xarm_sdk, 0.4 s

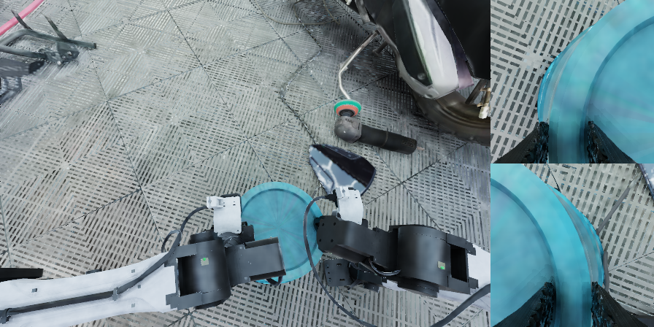R 118 -206 191, 42 13 -90, -2 -99 -16, 28. L 116 3 190, 43 -14 -89, 1 -99 17, 28. Camera 50 6 744, 39 -6 -92, -6 -100 4
right.set_servo_cartesian([117.6, -206.0, 191.5, -170.1, -24.5, -5.2])
right.set_gripper_position(251)
left.set_servo_cartesian([115.8, 2.6, 190.3, 169.3, -25.3, 5.4])
left.set_gripper_position(255)

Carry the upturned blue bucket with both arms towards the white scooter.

right.set_servo_cartesian([115.4, -205.7, 234.2, -169.0, -24.3, -4.6])
right.set_gripper_position(155)
left.set_servo_cartesian([114.7, 3.3, 229.9, 169.7, -24.7, 4.9])
left.set_gripper_position(161)
